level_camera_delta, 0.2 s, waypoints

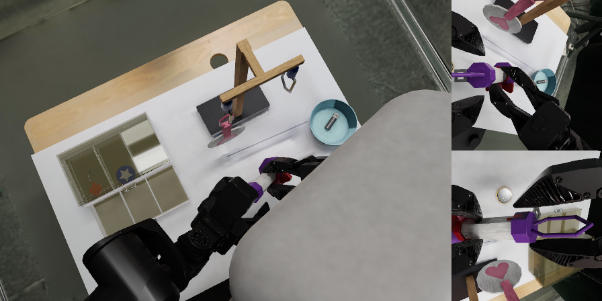R 92 875 96, -64 76 10, -26 -34 91, 30. L 52 812 60, 46 76 45, 75 -6 -66, 60. Camera 1023, 0 98 18, 100 0 0

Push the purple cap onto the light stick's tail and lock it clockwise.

R500500500500500500470 L487478487500500500501
